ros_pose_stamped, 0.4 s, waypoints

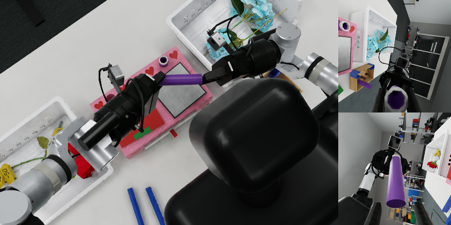R 278 -129 310, 23 96 17, 17 13 -98, 48. L 339 -26 338, 17 -91 -37, 19 -34 92, 28. Camera 104 121 1354, 15 -11 -98, -60 -80 0
right_pose: {position: {x: 0.2783, y: -0.1287, z: 0.3099}, orientation: {x: -0.643, y: 0.031, z: -0.142, w: 0.752}}
right_gripper: {position: 0.0477}
left_pose: {position: {x: 0.3394, y: -0.0256, z: 0.3385}, orientation: {x: 0.818, y: 0.127, z: 0.019, w: 0.560}}
left_gripper: {position: 0.0278}

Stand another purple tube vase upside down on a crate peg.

right_pose: {position: {x: 0.2896, y: -0.1090, z: 0.3156}, orientation: {x: -0.643, y: 0.030, z: -0.142, w: 0.752}}
right_gripper: {position: 0.0476}
left_pose: {position: {x: 0.3402, y: -0.0244, z: 0.3379}, orientation: {x: 0.818, y: 0.131, z: 0.020, w: 0.560}}
left_gripper: {position: 0.0000}
